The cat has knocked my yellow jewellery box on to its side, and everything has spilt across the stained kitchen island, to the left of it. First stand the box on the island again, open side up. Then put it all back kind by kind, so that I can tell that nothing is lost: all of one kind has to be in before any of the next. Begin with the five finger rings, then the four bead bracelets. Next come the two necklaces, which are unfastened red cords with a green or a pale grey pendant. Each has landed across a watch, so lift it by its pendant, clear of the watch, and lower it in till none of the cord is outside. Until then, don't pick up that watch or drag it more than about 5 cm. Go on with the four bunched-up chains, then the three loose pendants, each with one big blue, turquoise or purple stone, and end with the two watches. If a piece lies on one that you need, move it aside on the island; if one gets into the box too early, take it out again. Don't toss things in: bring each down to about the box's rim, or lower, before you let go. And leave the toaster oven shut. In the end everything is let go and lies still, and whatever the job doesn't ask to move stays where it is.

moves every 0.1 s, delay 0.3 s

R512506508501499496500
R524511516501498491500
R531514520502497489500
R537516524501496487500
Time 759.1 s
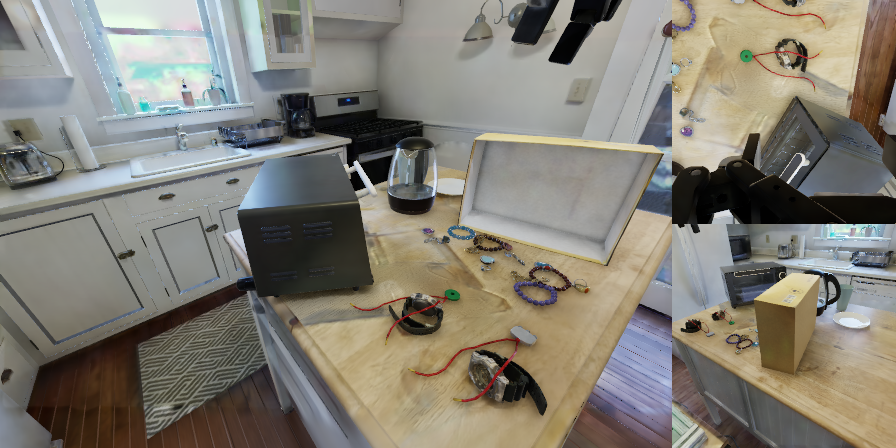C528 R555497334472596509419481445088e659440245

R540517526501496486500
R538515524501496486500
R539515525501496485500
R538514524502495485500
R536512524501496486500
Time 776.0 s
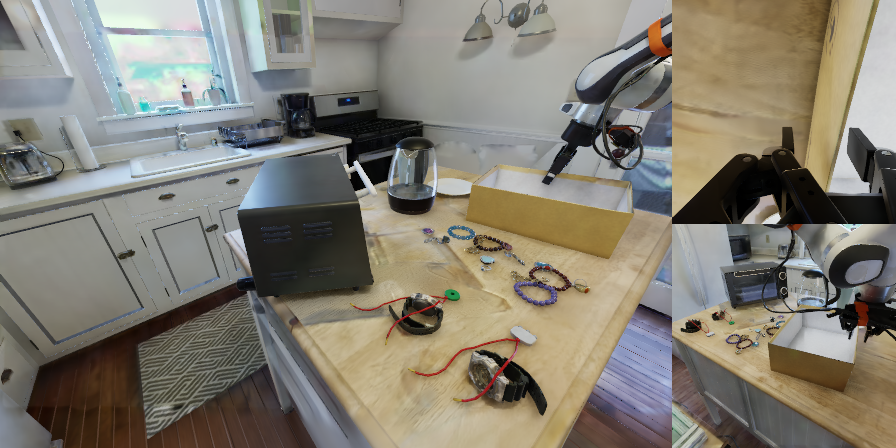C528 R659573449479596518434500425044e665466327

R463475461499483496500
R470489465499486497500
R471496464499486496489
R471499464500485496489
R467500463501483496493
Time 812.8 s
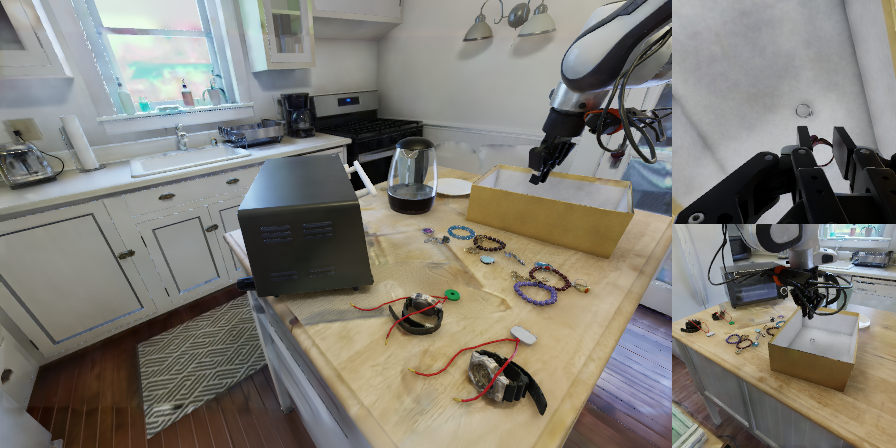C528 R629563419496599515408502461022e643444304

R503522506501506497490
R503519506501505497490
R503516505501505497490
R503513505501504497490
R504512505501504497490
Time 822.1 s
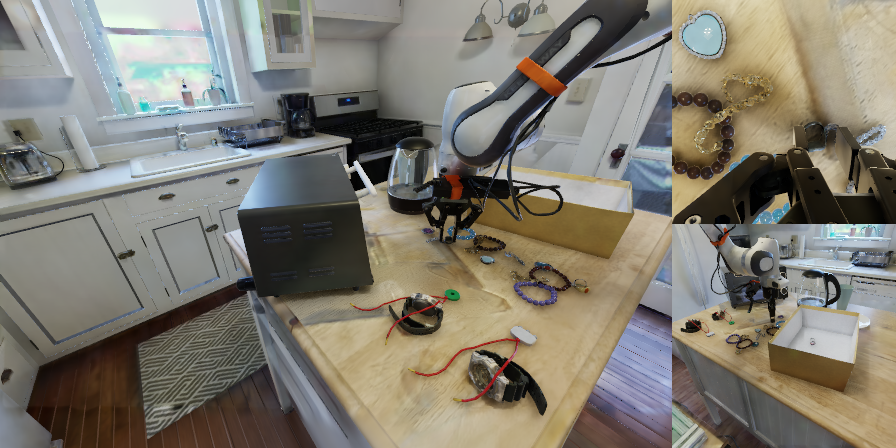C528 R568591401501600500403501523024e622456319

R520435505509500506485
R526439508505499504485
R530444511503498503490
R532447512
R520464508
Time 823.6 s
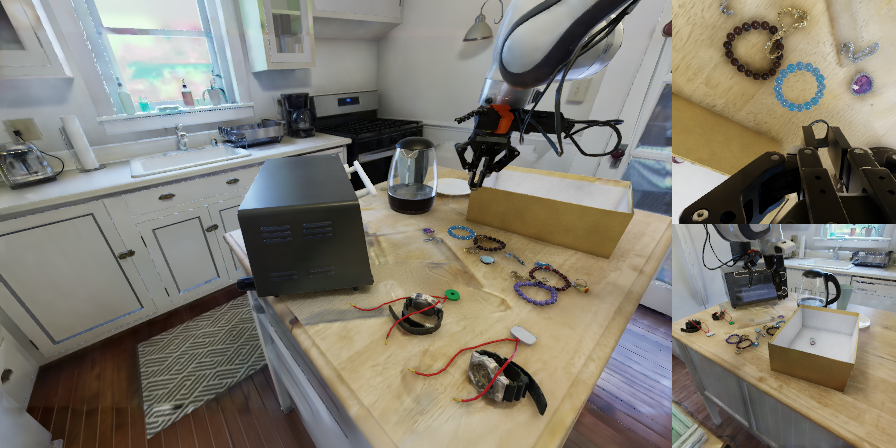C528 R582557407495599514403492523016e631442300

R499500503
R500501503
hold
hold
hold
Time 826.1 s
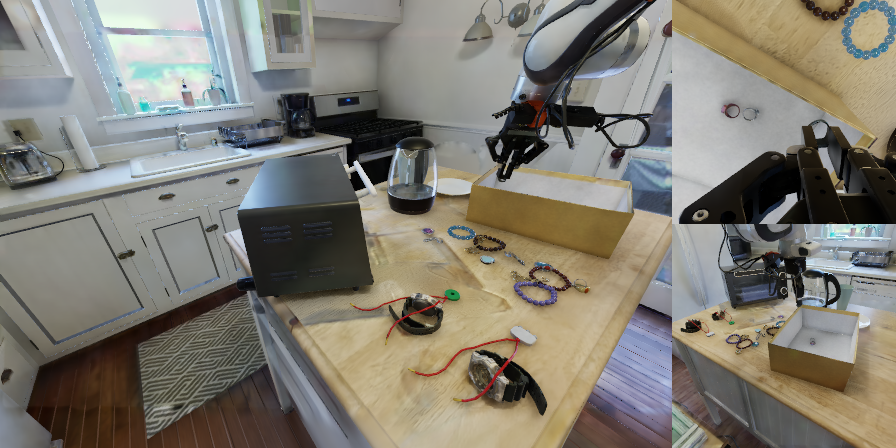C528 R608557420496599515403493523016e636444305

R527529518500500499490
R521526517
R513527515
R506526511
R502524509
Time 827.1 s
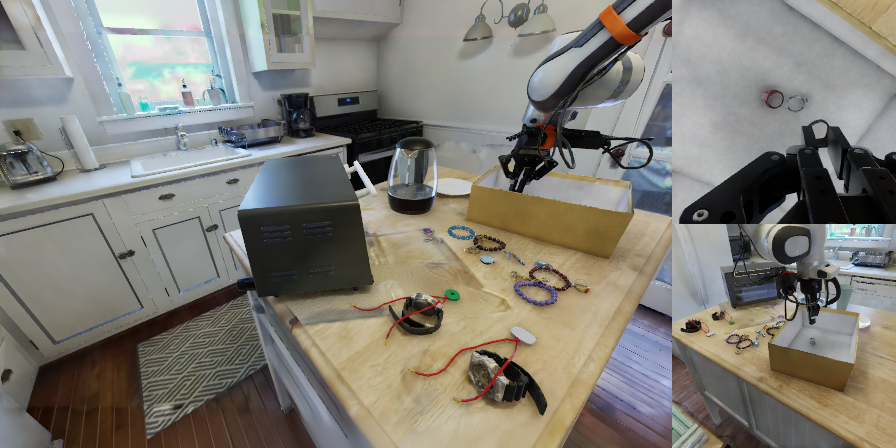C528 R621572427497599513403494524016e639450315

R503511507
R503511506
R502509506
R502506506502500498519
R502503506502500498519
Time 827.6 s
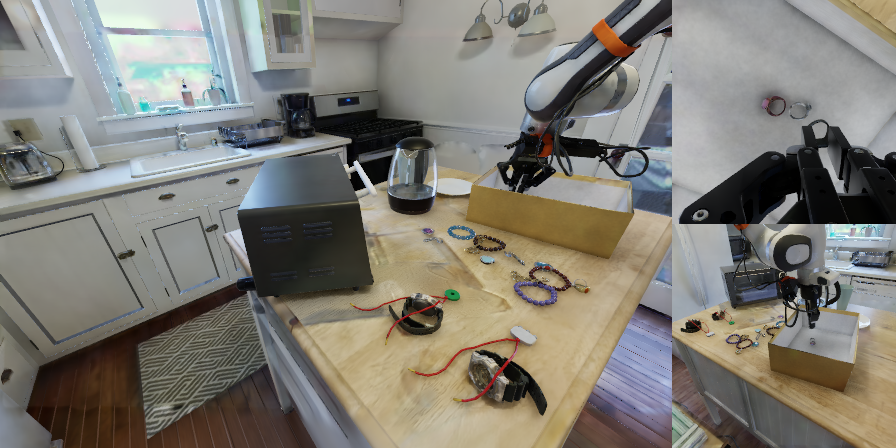C528 R622576427497599512403494524016e639452317

R502502506502500498519
R502501506502500498509
R503502505
R502502504
R501501503
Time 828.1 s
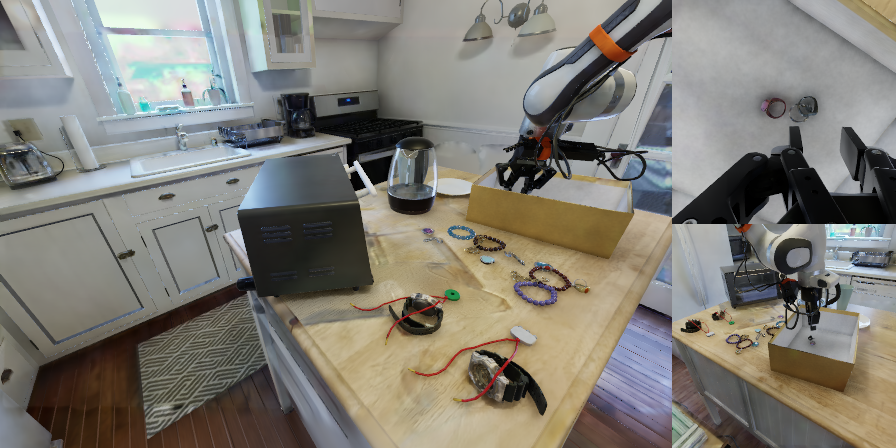C528 R622577427497599512403494524034e639453318

R500501502
hold
hold
hold
hold
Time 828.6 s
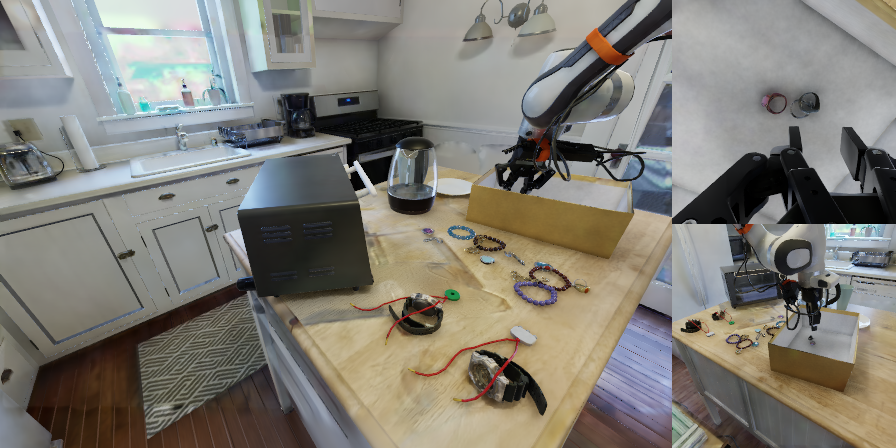C528 R622578428498599514403495524035e638453319

hold
hold
hold
R500478494502501500500
R499457489503500501500
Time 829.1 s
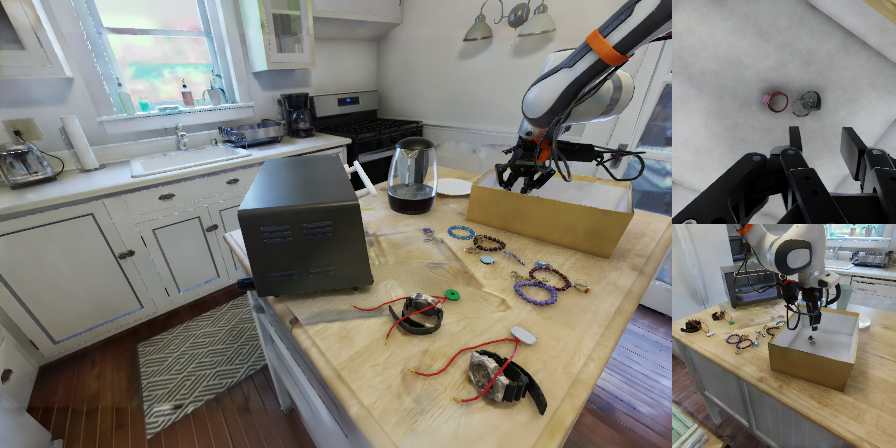C528 R622578428499599514403495524035e638453319

R498443472
R496438453
R495453437
R493470429
R493484428497501502500
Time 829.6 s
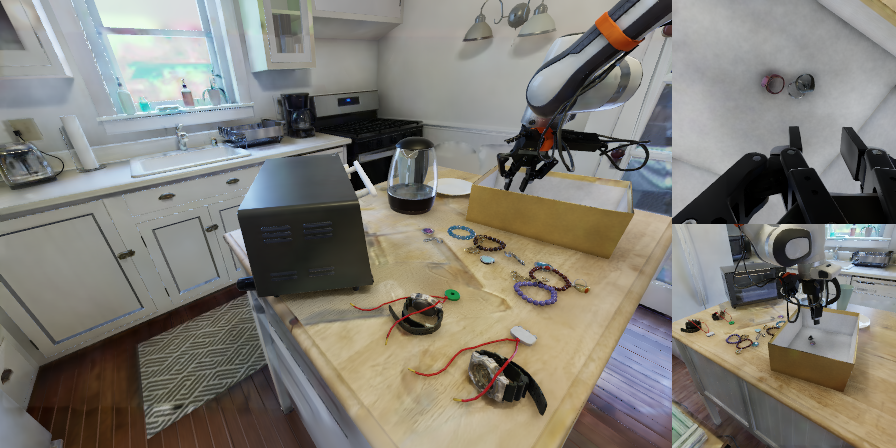C528 R622569429499598518403494524035e638450314

R492495428497501502500
R492499431498501503500
R492501434499501503500
R492504435500501503500
R492506436500501503500
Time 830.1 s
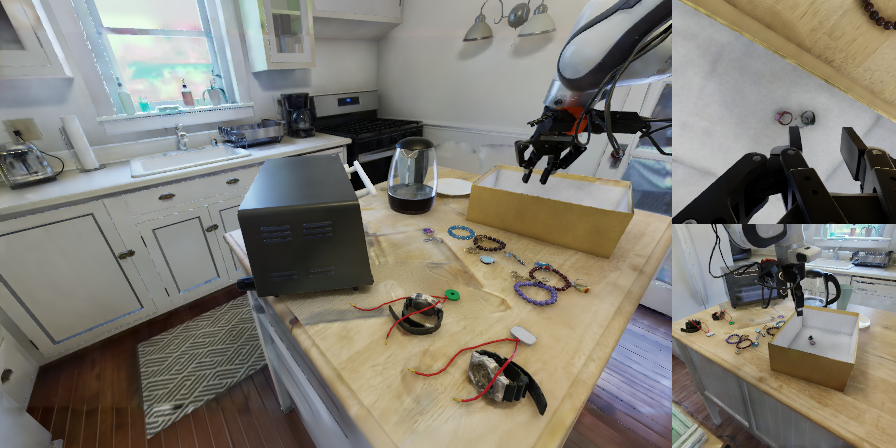C528 R621559411500599517403496524035e638440296

R492508437500501503500
R492510439500501503500
R493512440500501503500
R493513441501501503500
R494514442501502503500
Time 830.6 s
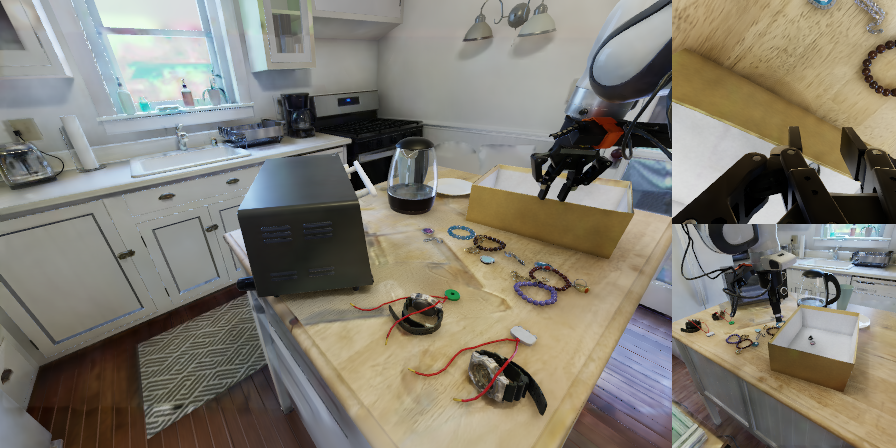C528 R620563392499599515403495524035e638436284

R494515442501502502500
R494514445
R496509457
R496507462
R497505467500501502500
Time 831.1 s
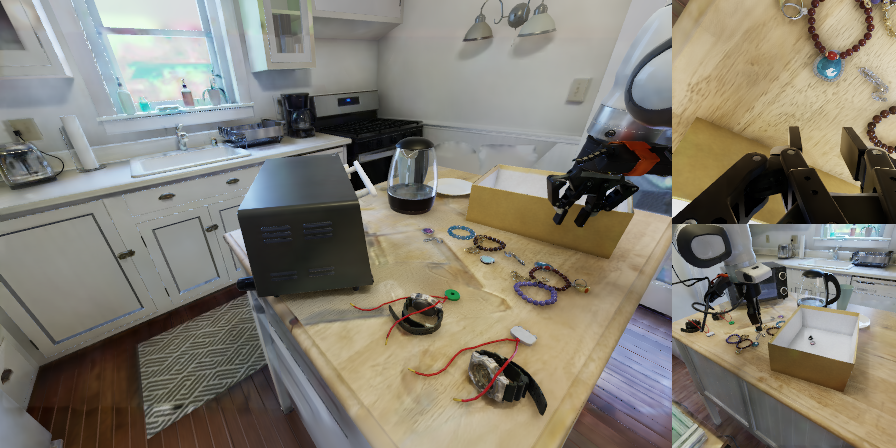C528 R618570374498599515403494525035e639435274

R497505470
R497504473
R498503476
R498503479
R498502480
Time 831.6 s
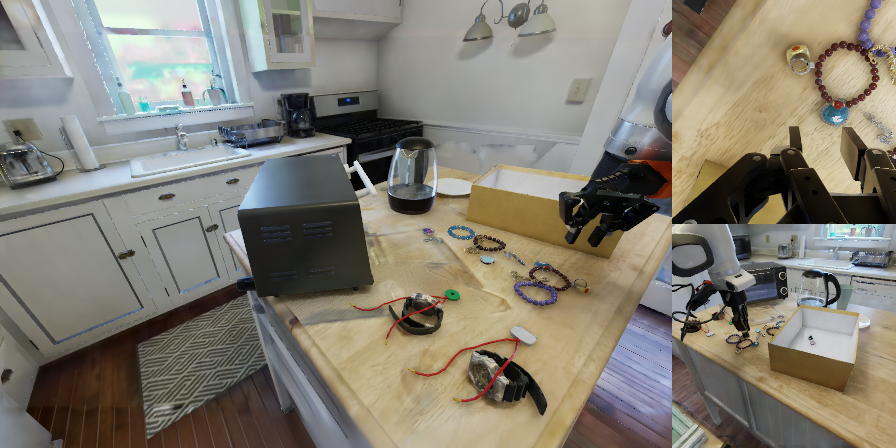C528 R617574363497599514403494525035e639435267

R497502481
R497502482
R497502483
R498501485
R498499488
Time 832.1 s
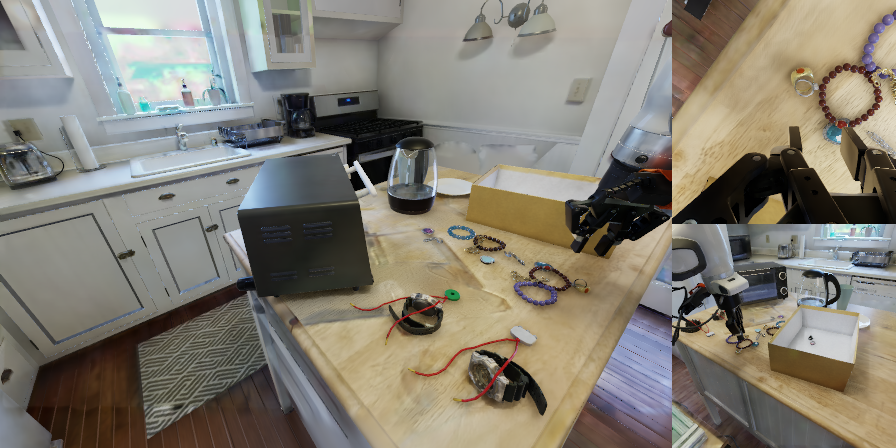C528 R617575359497599514403494525035e639435265

R499498490
R499498491
R499499492
R499499492
R499499493
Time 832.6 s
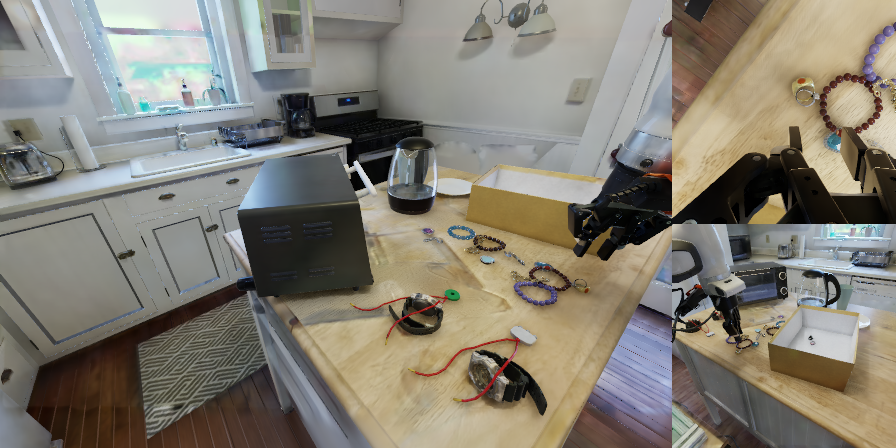C528 R616576357497599514403494525035e640435264

R500498495
R501499498
hold
hold
hold
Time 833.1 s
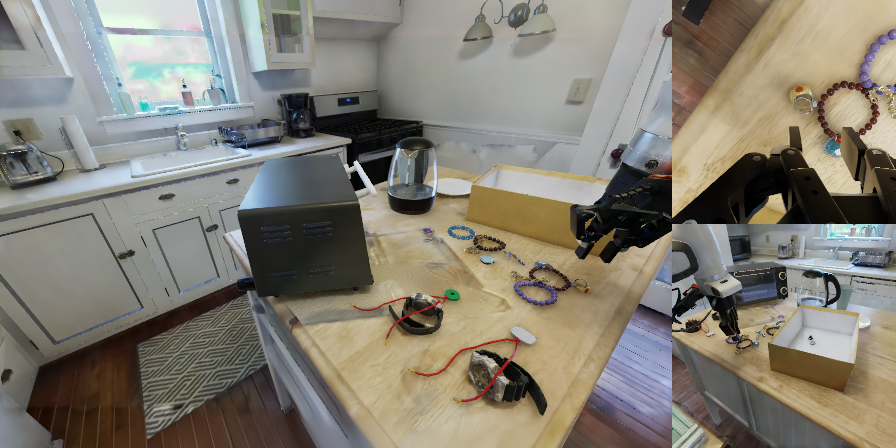C528 R616575355496599515404492527035e640435261

R501501501
R501501501
R501501501
R501501501
R501501501
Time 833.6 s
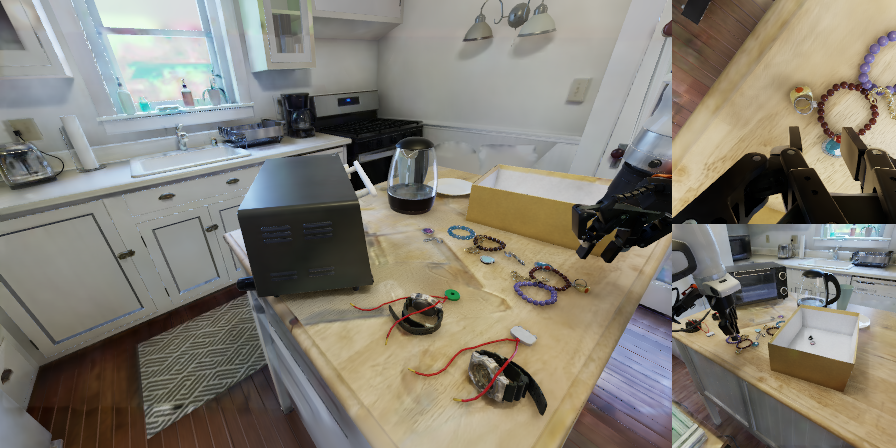C528 R616575354496599515404492526035e640435260

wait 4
R501503502499508501500
R502505504498515502500
R503506506498522503500
R502507507497526503500
R501507508497527503500
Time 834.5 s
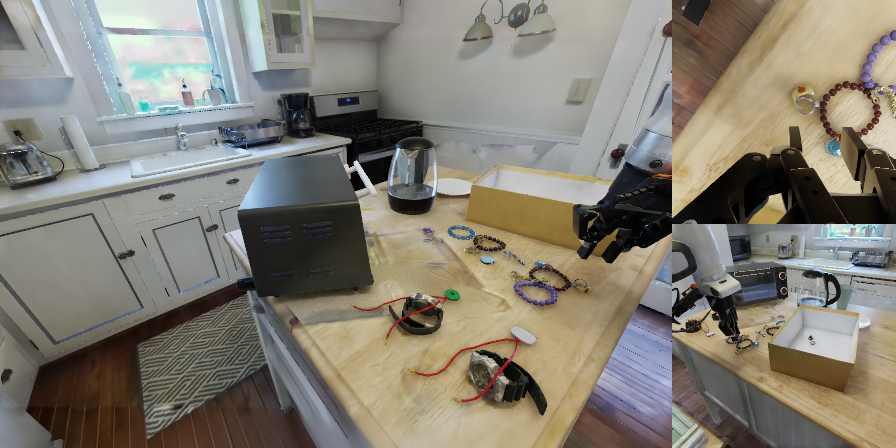C528 R617575354496599515404492528035e639435261

R501507508497528503500
R499513507496520502500
R498518505494513500500
R497522504494507499500
R497522504493505499500
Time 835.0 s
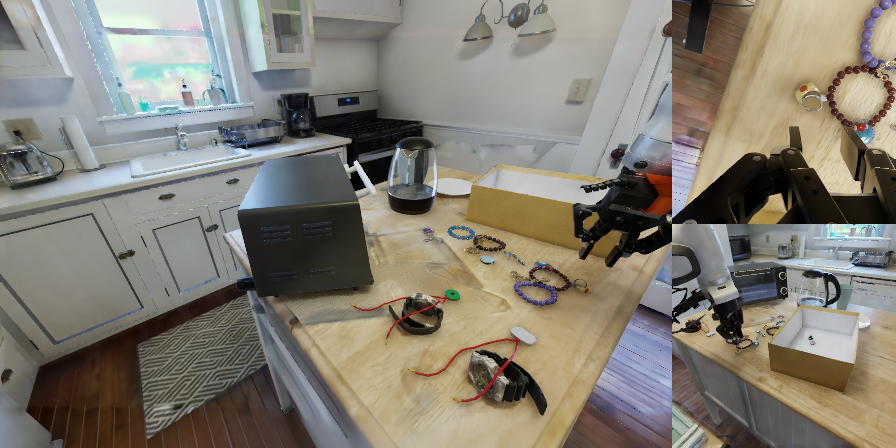C528 R619578356497599513417490554035e638435265

R497517504495503499500
R498515505496503498500
R499513505497502498500
R499511504497502498500
R499510504497502498500
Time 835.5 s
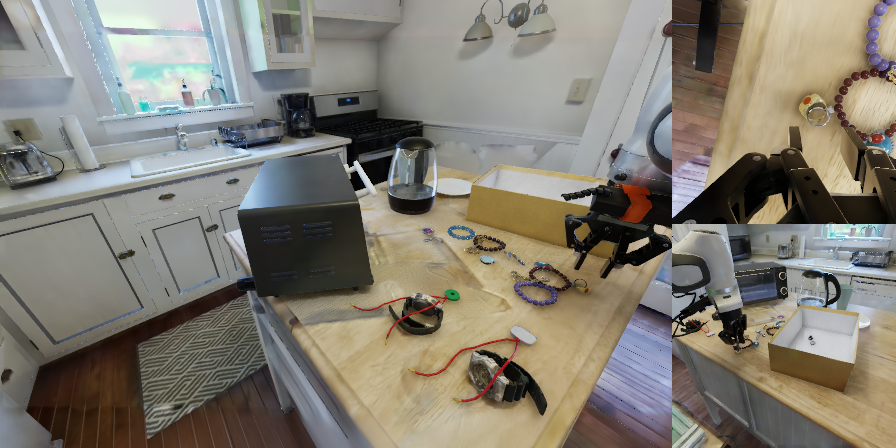C528 R618584356497600506421494561035e637435275

R500510504497501498500
R500508504498501498500
R500507503498501498500
R500506503498502498500
R500504503498502498500
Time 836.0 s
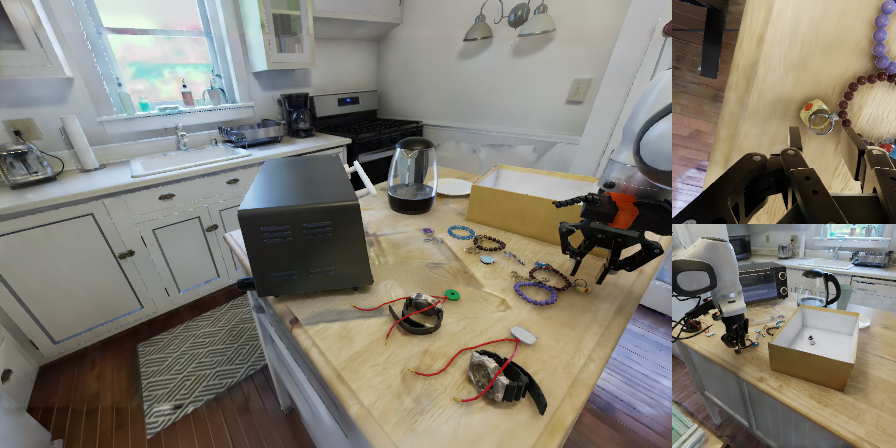C528 R618588356498600502421497561035e636436281

R500503503499502498500
R500502503499501498500
R501501502
R501500502
R501500502
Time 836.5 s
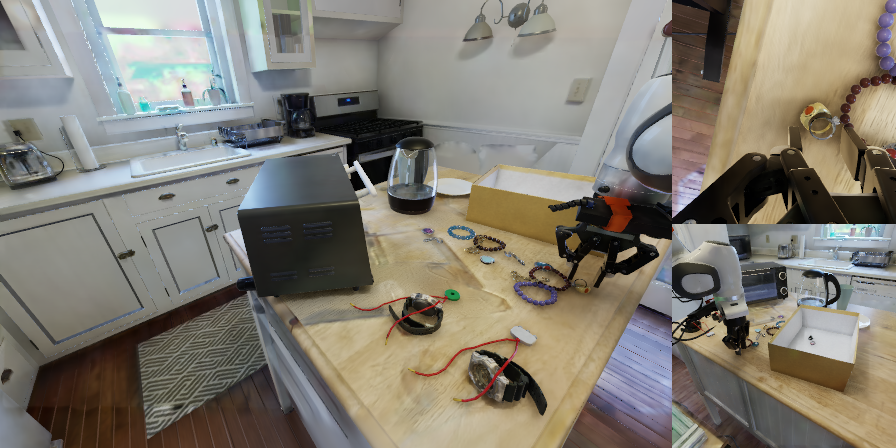C528 R618590356498600501421498561035e636437284

hold
hold
hold
hold
hold
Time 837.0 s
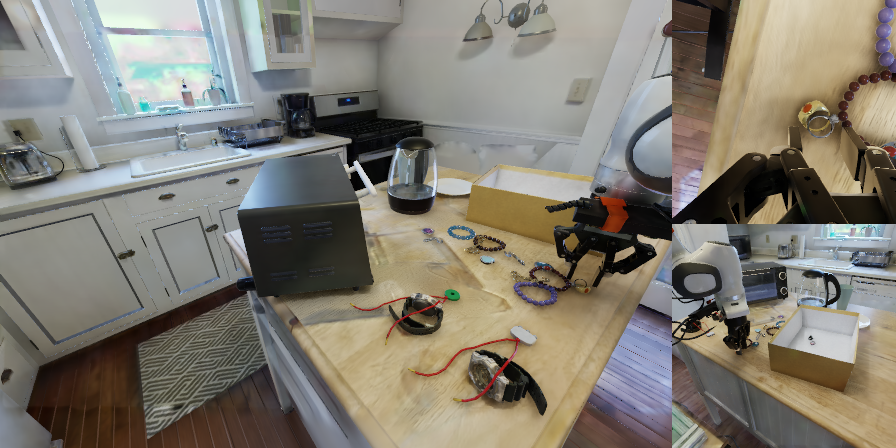C528 R618591357499600501421499561035e636437285

hold
hold
hold
R501499500500500500466
R500499500500500500466
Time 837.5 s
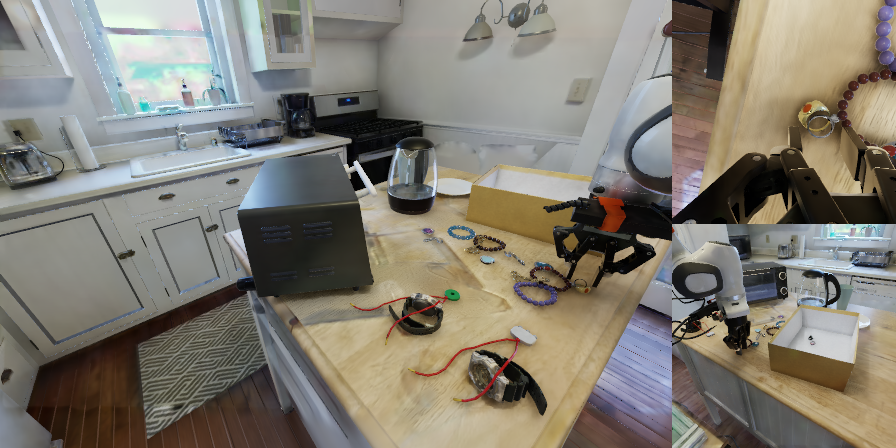C528 R618591357499600500421500562035e636437285

R500499500500500500470
R500499500500500500480
R500500500500500500482
R500500500500500500482
R500500500500500500482
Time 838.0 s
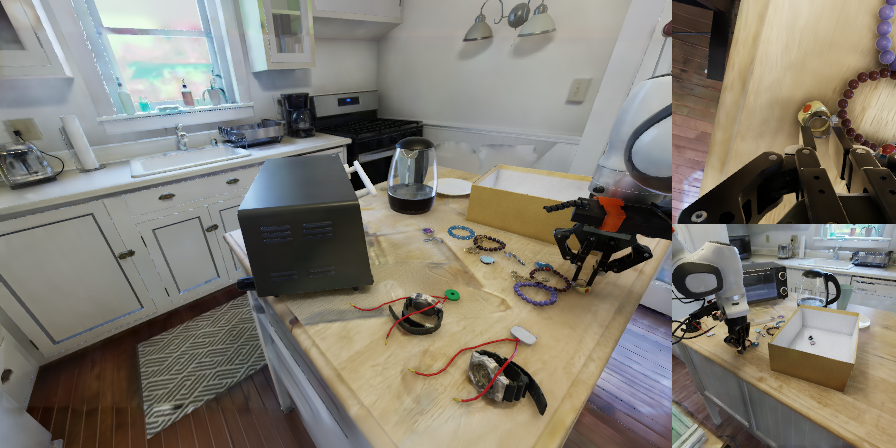C528 R618591357499600500421500562018e636437285

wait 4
R501480501506500501490
R501461502512500502490
R503444506514500503490
R506434506515500503490
R510433509511499502490
R513436513507499502490
R515440518504498501490
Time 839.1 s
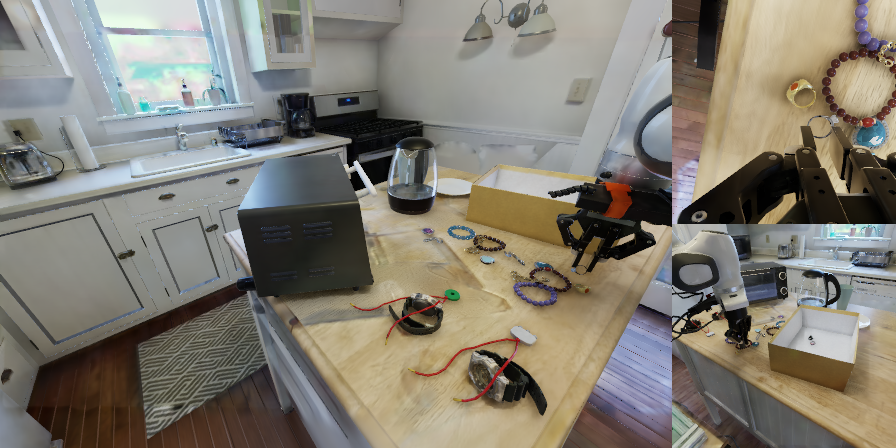C528 R618582360499600508422494563018e637436276

R515443524502498501490
R510461519
R507478512
R503493504
hold
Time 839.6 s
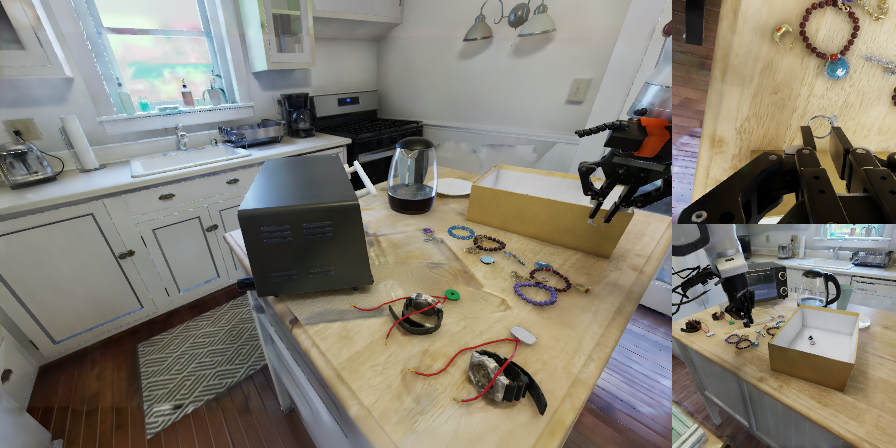C528 R624559367498599515423489563018e639435257

hold
hold
hold
hold
hold
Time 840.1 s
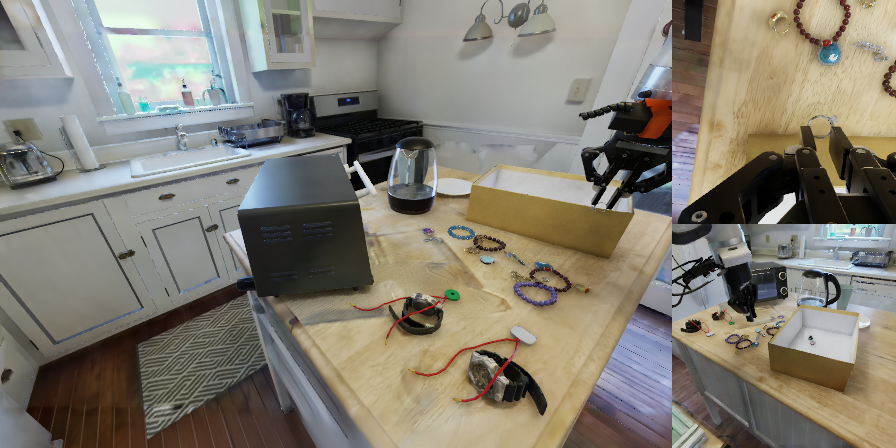C528 R625556369498599516423489562018e639436256

hold
hold
hold
R506501513500496500490
R513501526500491499490
